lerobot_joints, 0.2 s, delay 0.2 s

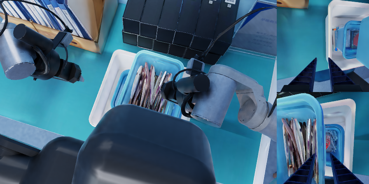R joints -62 -51 46 -130 -68 88 -3, 312 -52 204, 23 28 -93, -3 -96 -29, 37. L joints -10 90 -10 -133 87 63 44, 291 248 194, 22 -30 -93, -3 -95 30, 30. Camera 67 -18 1032, 27 8 -96, 28 -96 0
{"right_j1.pos": -61.8, "right_j2.pos": -51.0, "right_j3.pos": 46.4, "right_j4.pos": -129.7, "right_j5.pos": -68.3, "right_j6.pos": 87.9, "right_j7.pos": -2.8, "right_grip.pos": 36, "left_j1.pos": -9.7, "left_j2.pos": 90.3, "left_j3.pos": -9.6, "left_j4.pos": -132.6, "left_j5.pos": 87.3, "left_j6.pos": 62.8, "left_j7.pos": 44.4, "left_grip.pos": 29}

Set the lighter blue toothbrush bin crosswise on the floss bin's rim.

{"right_j1.pos": -64.9, "right_j2.pos": -54.5, "right_j3.pos": 40.8, "right_j4.pos": -133.5, "right_j5.pos": -76.5, "right_j6.pos": 91.5, "right_j7.pos": -0.4, "right_grip.pos": 37, "left_j1.pos": -9.7, "left_j2.pos": 90.3, "left_j3.pos": -9.6, "left_j4.pos": -132.6, "left_j5.pos": 87.3, "left_j6.pos": 62.8, "left_j7.pos": 44.4, "left_grip.pos": 29}
